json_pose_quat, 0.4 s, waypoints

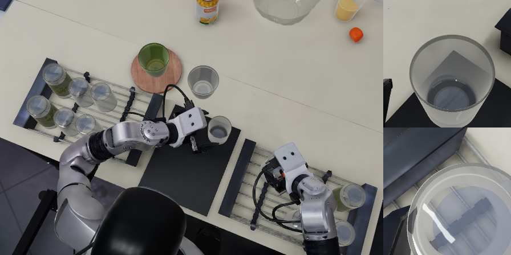R 285 -182 118, 37 48 -79, 78 -62 -1, 53. L 315 -4 113, 53 -68 -50, -79 -62 0, 77. Camera 41 -69 1020, 27 11 -95, 38 -93 0
{"right": {"position": [0.285, -0.182, 0.118], "rotation": [0.143, -0.853, -0.412, -0.288], "gripper": 0.053}, "left": {"position": [0.315, -0.004, 0.113], "rotation": [0.218, 0.780, -0.379, 0.448], "gripper": 0.077}}

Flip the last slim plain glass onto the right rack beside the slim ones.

{"right": {"position": [0.287, -0.185, 0.120], "rotation": [0.141, -0.853, -0.409, -0.292], "gripper": 0.013}, "left": {"position": [0.319, 0.000, 0.113], "rotation": [0.211, 0.783, -0.373, 0.451]}}
